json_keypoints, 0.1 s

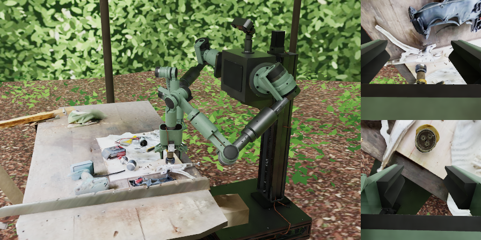R 351 -6 155, -1 0 -100, 50 -87 0, 49. L 457 233 151, -12 -38 -92, 95 -31 0, 70. Camera 943 1676 888, -32 -88 -34, -94 35 0
{"right": {"points": [352.5, -5.6, 275.1, 333.7, 23.7, 155.2, 368.2, -35.9, 155.0]}, "left": {"points": [471.7, 277.6, 261.7, 500.0, 218.6, 151.5, 414.8, 246.5, 151.2]}}

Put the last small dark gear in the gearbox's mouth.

{"right": {"points": [350.5, -6.7, 276.8, 332.3, 22.8, 156.5, 368.2, -38.7, 157.1]}, "left": {"points": [471.7, 277.6, 261.7, 500.6, 218.2, 151.6, 414.3, 246.7, 151.2]}}
